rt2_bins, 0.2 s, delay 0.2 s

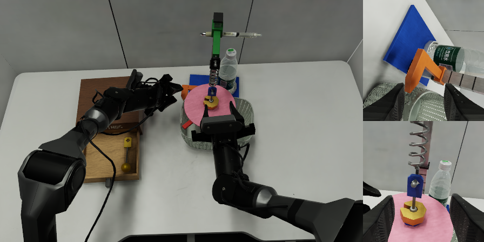R 400 -75 228, 99 3 -15, 5 -99 11, 51. L 525 37 117, 48 -68 -56, 31 -46 83, 36. Camera 11 6 880, 48 2 -88, -2 -100 -3

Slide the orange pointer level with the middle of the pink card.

0 128 128 127 133 129 127 122 128 129 128 129 128 128 162
